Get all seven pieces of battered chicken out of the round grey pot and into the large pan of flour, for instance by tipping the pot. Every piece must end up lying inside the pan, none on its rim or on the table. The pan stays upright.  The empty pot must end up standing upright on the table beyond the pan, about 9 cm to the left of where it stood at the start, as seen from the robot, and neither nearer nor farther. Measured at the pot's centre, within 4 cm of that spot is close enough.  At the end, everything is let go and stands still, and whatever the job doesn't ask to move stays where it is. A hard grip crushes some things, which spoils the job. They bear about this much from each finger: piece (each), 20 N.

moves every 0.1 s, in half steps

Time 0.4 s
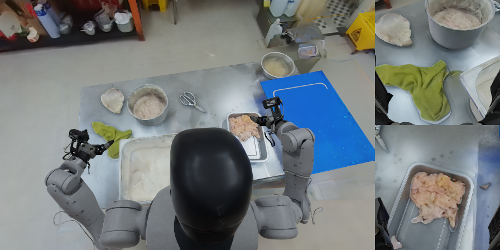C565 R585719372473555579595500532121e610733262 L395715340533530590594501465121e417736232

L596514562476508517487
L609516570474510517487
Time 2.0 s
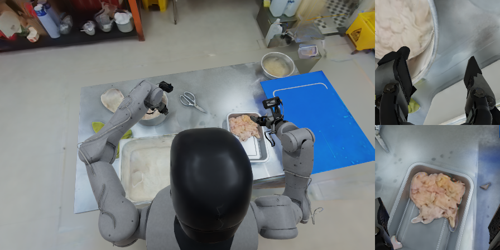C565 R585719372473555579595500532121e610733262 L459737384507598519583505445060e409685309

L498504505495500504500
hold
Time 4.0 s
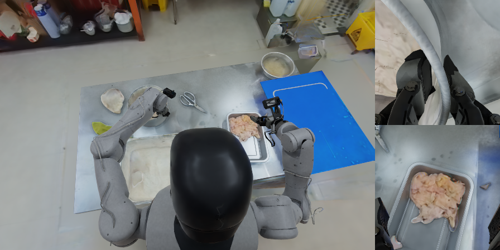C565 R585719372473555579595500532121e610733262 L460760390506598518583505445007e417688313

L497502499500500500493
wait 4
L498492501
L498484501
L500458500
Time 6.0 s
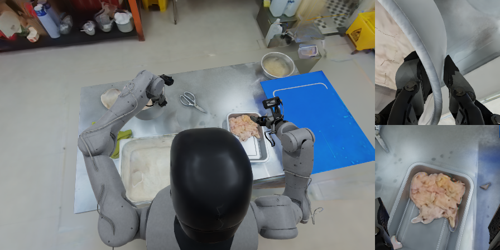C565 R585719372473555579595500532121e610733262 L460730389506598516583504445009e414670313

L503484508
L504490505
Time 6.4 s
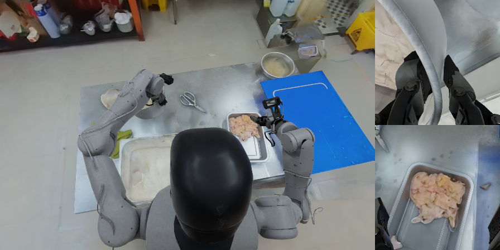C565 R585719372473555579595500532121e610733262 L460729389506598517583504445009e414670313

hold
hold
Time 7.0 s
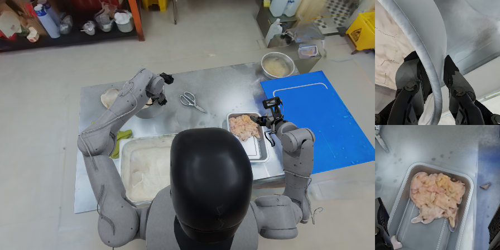C565 R585719372473555579595500532121e610733262 L460727389506598517583505445009e414669313

L504438492501494497491
L507412485501488496491e495442491
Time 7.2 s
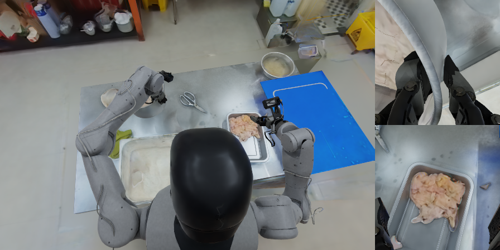C565 R585719372473555579595500532121e610733262 L461720388507598517585503447009e414666313

L515386469501480489491e483430481
L517374456502474487491
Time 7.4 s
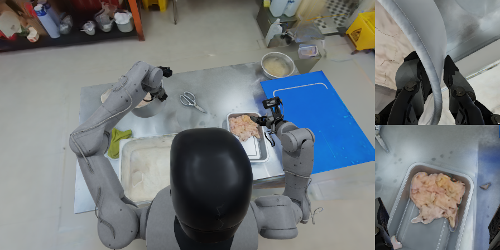C565 R585719372473555579595500532121e610733262 L463709384510598518589499455009e412659311

L528386433499468479491
L538402419499466473491
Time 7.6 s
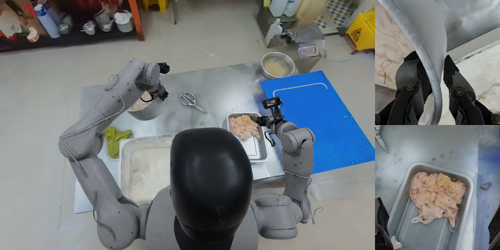C565 R585719372473555579595500532121e610733262 L466697377516597519594491467009e408653307

L540430408496466470491
L540444408495466468491e445486451
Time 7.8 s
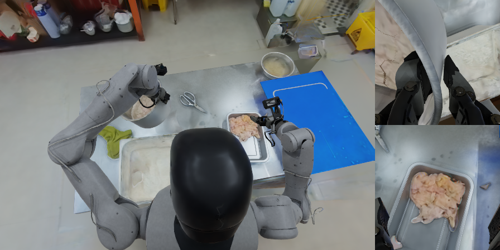C565 R585719372473555579595500532121e610733262 L469692370522595520596483477009e403652304

L541462405492470465491e445498451
L536472407490472465491
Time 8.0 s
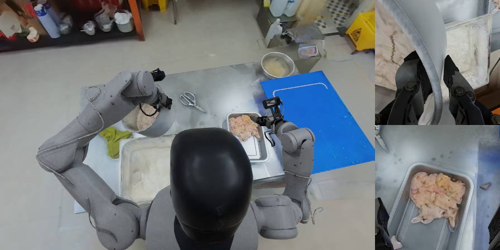C565 R585719372473555579595500532121e610733262 L475687358534592521594467492009e396651297

L532484410489472463491
L534492410488476460491
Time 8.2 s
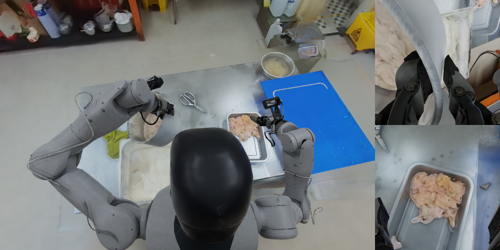C565 R585719372473555579595500532121e610733262 L478685352542588521590457499009e392652294

L526500410486476458491
L521506408484476455491e437530416
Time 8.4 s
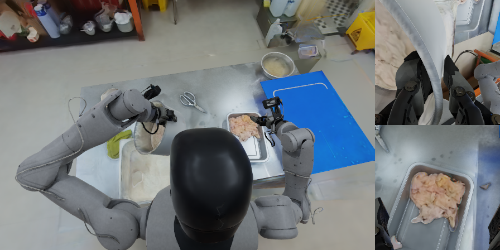C565 R585719372473555579595500532121e610733262 L482685341555580522581442510009e385652283

L515516414484482453491
L510522427485486452491
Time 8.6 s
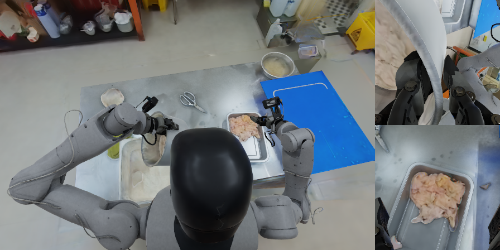C565 R585719372473555579595500532121e610733262 L484686333567571522569429517009e380658275

L500524439485488452491
L491526444487492451491
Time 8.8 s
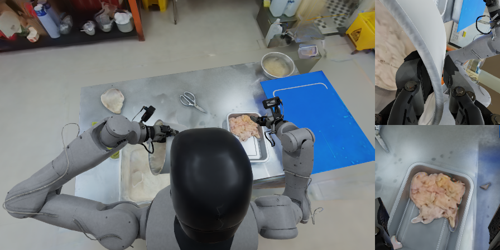C565 R585719372473555579595500532121e610733262 L484688327578559523555419521008e375664265

L479532459489494451491
L471536466489496451492
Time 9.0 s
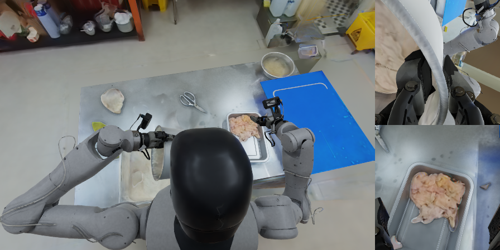C565 R585719372473555579595500532121e610733262 L482690324587545523540411523008e373668254

L467534478490496453493
L468530486491498455493
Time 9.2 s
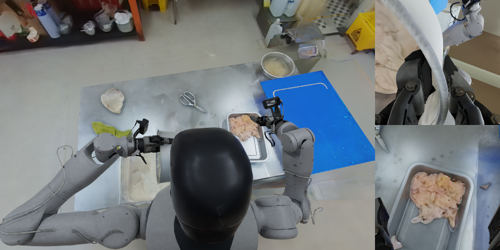C565 R585719372473555579595500532121e610733262 L479692322591534523529407524008e373670247

L470524493494498460493
L474522498496498463493
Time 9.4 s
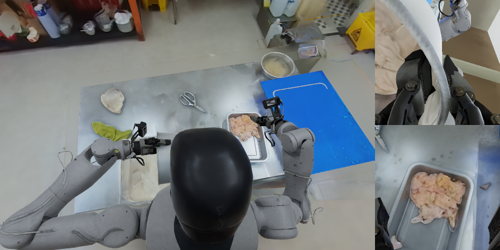C565 R585719372473555579595500532121e610733262 L476695322596517523512403523008e373671244

L478518499495500466493
L483516500493500468493
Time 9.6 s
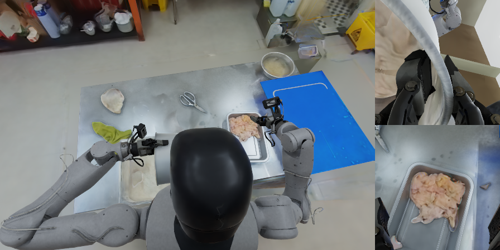C565 R585719372473555579595500532121e610733262 L473696322597507523501403523008e373671244

L489508499496500470493
L491506499496500470493
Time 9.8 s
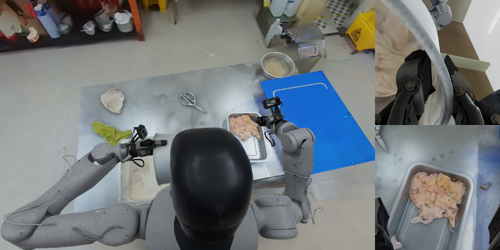C565 R585719372473555579595500532121e610733262 L472697322597497523492403523008e373671246

L494502502496500470493
L496500501496500470493
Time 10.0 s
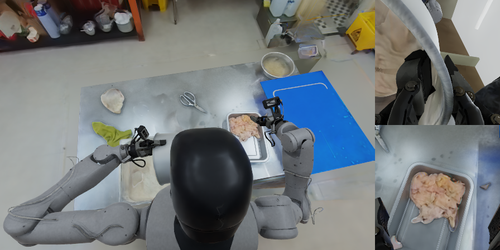C565 R585719372473555579595500532121e610733262 L472697323597487523482404523008e373672249

L499494503498500469493
L501492504497502467493
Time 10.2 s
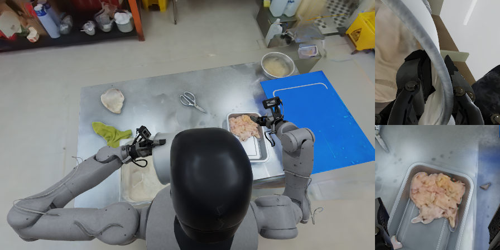C565 R585719372473555579595500532121e610733262 L472695323595476522471407522008e373673254

L505484507498502465493
L506480506498500463493
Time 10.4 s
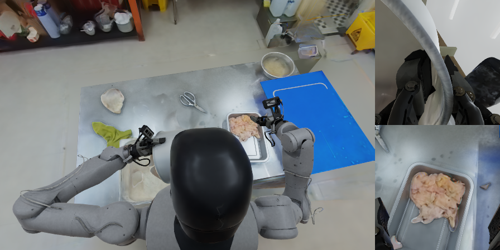C565 R585719372473555579595500532121e610733262 L472693324591464522460411521008e374674259

L511472509498500458493
L514466510498502458493
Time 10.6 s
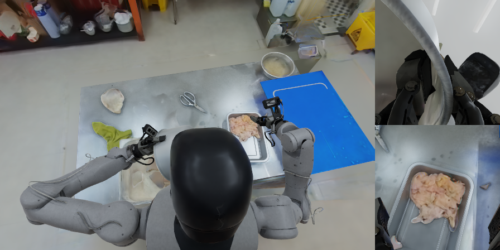C565 R585719372473555579595500532121e610733262 L473689325584450521447418520008e375677265

L518462509497502461493e516546547
L516460509498500465493e517550536
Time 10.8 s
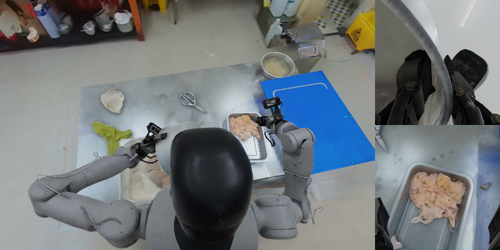C565 R585719372473555579595500532121e610733262 L475684326577440521436425520008e377681270

L511472507499500473493
L508484506498502482493
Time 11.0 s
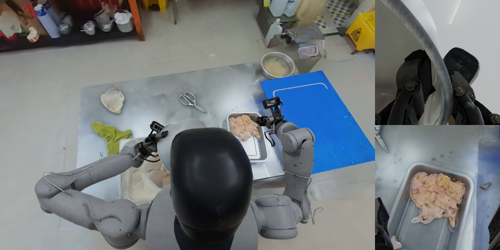C565 R585719372473555579595500532121e610733262 L477681327572433520431431520008e378684273

L503496503497500491493
hold
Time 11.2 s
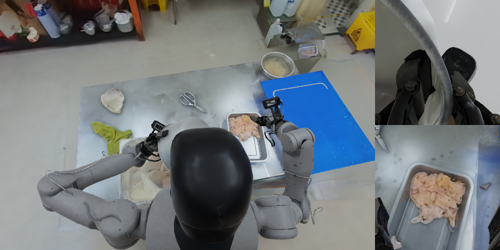C565 R585719372473555579595500532121e610733262 L477680327570432520429433520008e379685274

L498506501
L500506500
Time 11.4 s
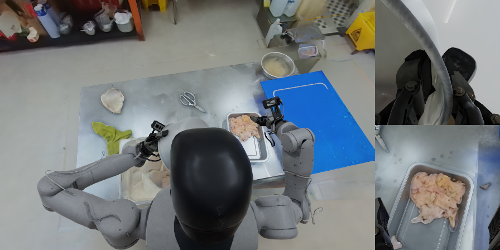C565 R585719372473555579595500532121e610733262 L477681327570432520429433520008e379685274

L500506500
hold
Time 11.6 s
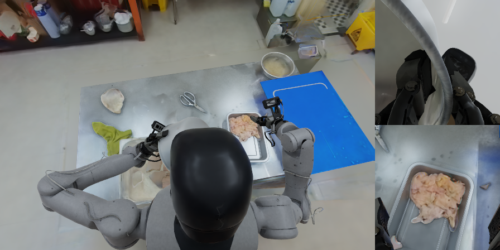C565 R585719372473555579595500532121e610733262 L477681327570432521429433520008e379685274

hold
hold
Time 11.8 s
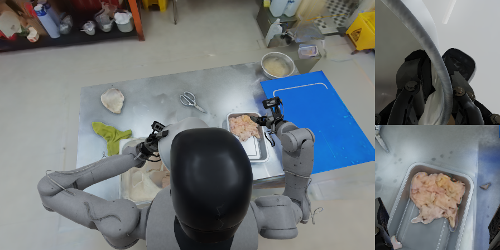C565 R585719372473555579595500532121e610733262 L477681327570432521429433521008e379685274

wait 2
L502500499498500507493
L502498499498500513493
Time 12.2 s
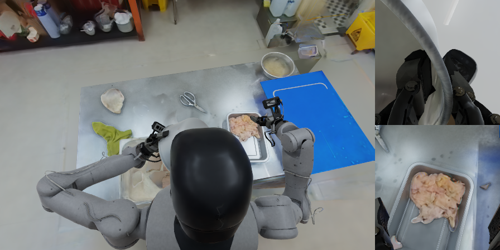C565 R585719372473555579595500532121e610733262 L477682327571433521430432522008e379684274

L503494501500500525493
L508494504499500534493
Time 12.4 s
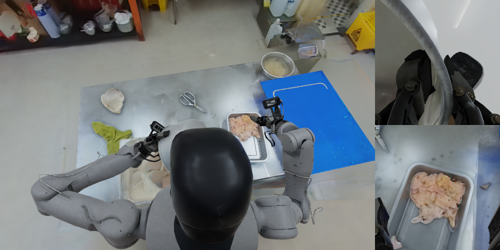C565 R585719372473555579595500532121e610733262 L478682327579442522439425523008e377680269

L508490506501498544493
L509488507501498552493
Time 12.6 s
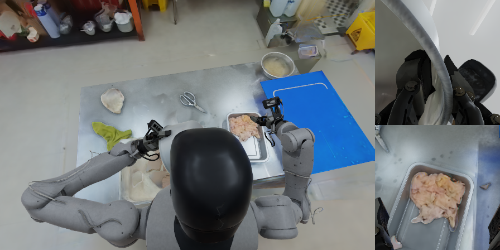C565 R585719372473555579595500532121e610733262 L480682328588458522453415525008e375676264

L506486513502498554493
L505484515504498554493
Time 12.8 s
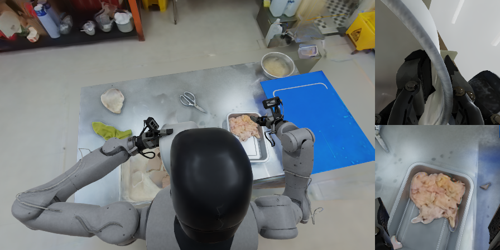C565 R585719372473555579595500532121e610733262 L481682329595477522471408526008e373673258

L502484518504498554493
L499484522506498553493
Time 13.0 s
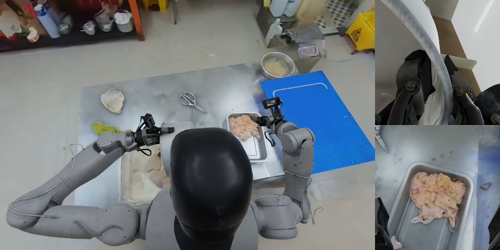C565 R585719372473555579595500532121e610733262 L481682330597497522491404527008e373671256

L497486528506500553493
L497488533506500553493
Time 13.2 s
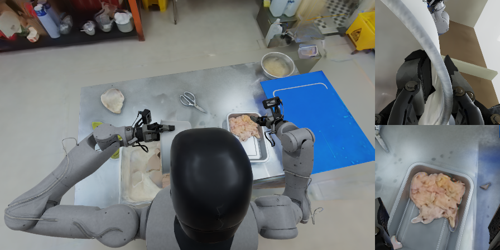C565 R585719372473555579595500532121e610733262 L481682333596516521510404527008e373669258

L494490542509500552493
L490492546509500552493
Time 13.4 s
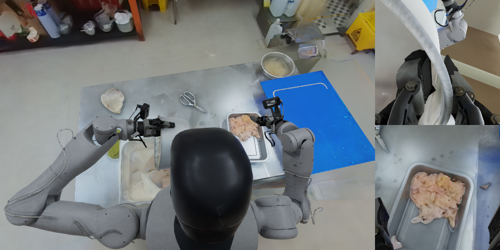C565 R585719372473555579595500532121e610733262 L480682336591535521529408526008e374667263

L482494553512502553493e519490572
L479494556514504552493e526488580
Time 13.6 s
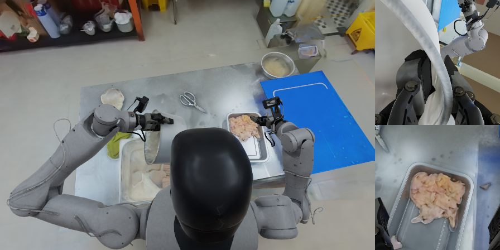C565 R585719372473555579595500532121e610733262 L478683341583552521548415522008e377666270

L474496564513506549493
L470502567513510550493
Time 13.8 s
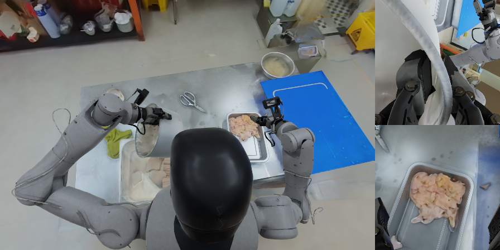C565 R585719372473555579595500532121e610733262 L475684347572566521564425516007e380663278

L460504575515512550493
L457508576513514550493
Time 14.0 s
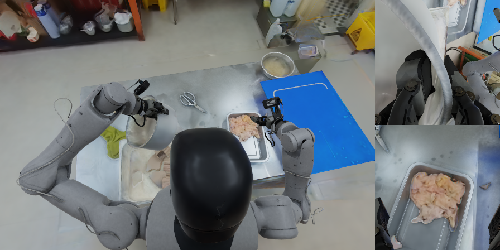C565 R585719372473555579595500532121e610733262 L472685354560577520577437509007e384658285

L449514583513516550493
L445516587515518548493
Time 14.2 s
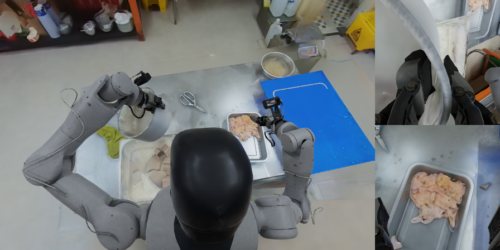C565 R585719372473555579595500532121e610733262 L467687362547586520588452500007e390653290

L438528589512520547493
L434534591510524547493
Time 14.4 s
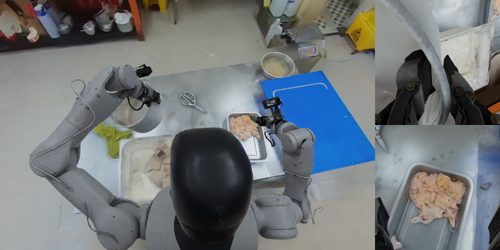C565 R585719372473555579595500532121e610733262 L461690370534592520594467489007e396649295

L433552593508524548493
L433564593508524546493e573482551
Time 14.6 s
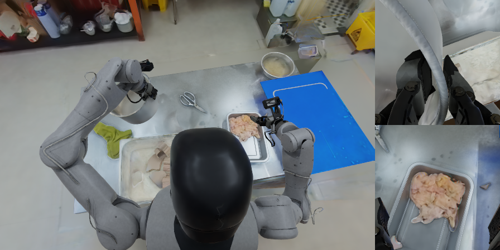C565 R585719372473555579595500532121e610733262 L455696379520596520596484478007e403647301

L440592582504522541493e563502548
L441606573504518537493
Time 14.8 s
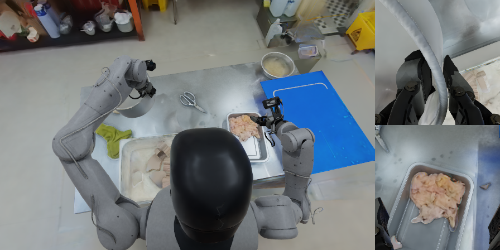C565 R585719372473555579595500532121e610733262 L450702386511597520596495472007e408646304

L456626551501514527493
L468636536500508519493
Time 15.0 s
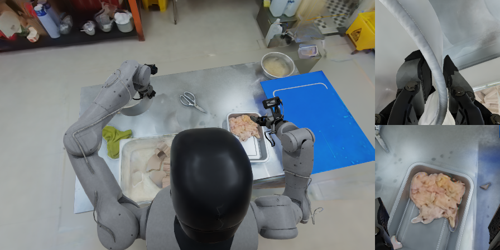C565 R585719372473555579595500532121e610733262 L446718392501598520594506465007e412652309

L480642522499506511493
L486642513500502506493
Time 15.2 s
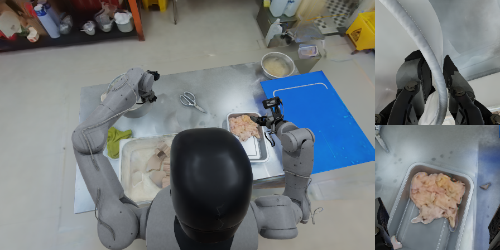C565 R585719372473555579595500532121e610733262 L445732394499598521593509463007e414658312

L489636506
L490628501
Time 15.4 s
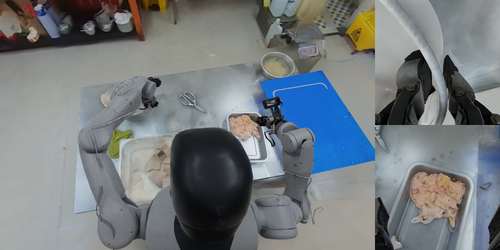C565 R585719372473555579595500532121e610733262 L444746395498598520592509463007e415664313

L492598501
L492572501e506550506
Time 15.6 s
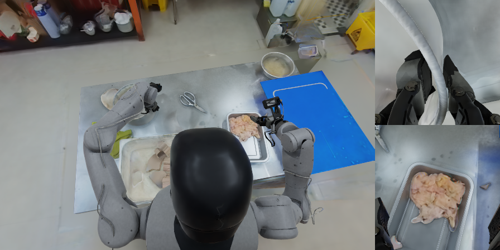C565 R585719372473555579595500532121e610733262 L444755394498598520592510463007e416669314

L494542506e503536503
L497528503
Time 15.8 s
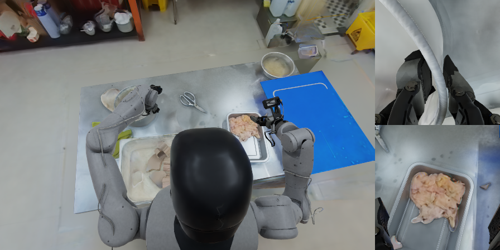C565 R585719372473555579595500532121e610733262 L444759394498598520592509463008e416672314

L496510506
L496502506
